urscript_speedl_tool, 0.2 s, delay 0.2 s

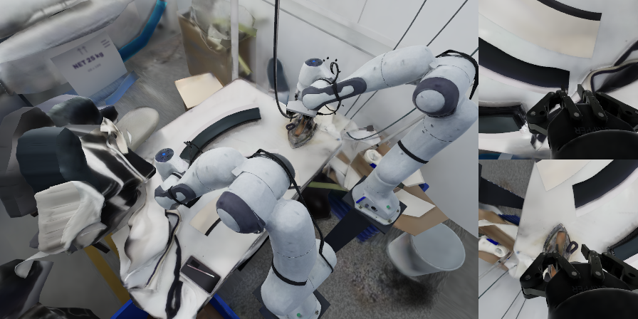R 293 961 884, 0 100 -1, -94 0 35, 59. L -263 1067 506, 1 100 -1, -48 0 -88, 35. Camera 1139, 0 83 56, 100 0 0

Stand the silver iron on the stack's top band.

speedl(in_tool([-0.085, -0.019, -0.004, -0.01, 0.03, 0.13]), a=5) # right
rq_move(86) # right
speedl(in_tool([0.000, 0.000, 0.000, 0.00, 0.00, 0.00]), a=5) # left
rq_move(154) # left
